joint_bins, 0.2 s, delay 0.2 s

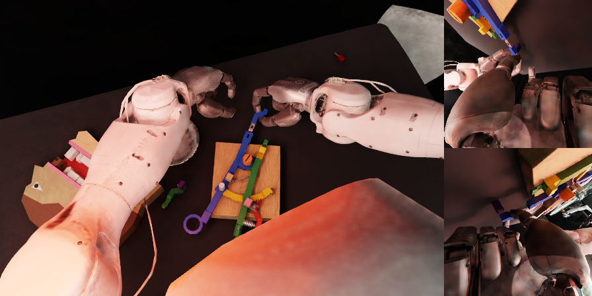R joints 61 -46 5 80 -87 -8 -8, 504 -159 54, 7 51 -86, -98 20 4, 6, tips -46 -86 191, -46 -102 194, -28 -77 96, -8 -81 89, 9 -88 81. L joints 75 -10 -1 47 -91 8 10, 542 -100 93, -17 -47 -87, 95 -32 -1, 28, tips -54 74 195, -51 111 195, -29 79 95, -10 81 92, 9 87 82. Camera 186 62 801, 34 -14 -93, -37 -93 0

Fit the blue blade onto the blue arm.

128 128 128 130 128 127 126 0 128 128 128 128 128 128 128 128 128 128 128 128 128 128 128 128 128 128 128 128 128 128 78 128 128 128 128 128 128 128 128 128 128 128 128 128 128 128
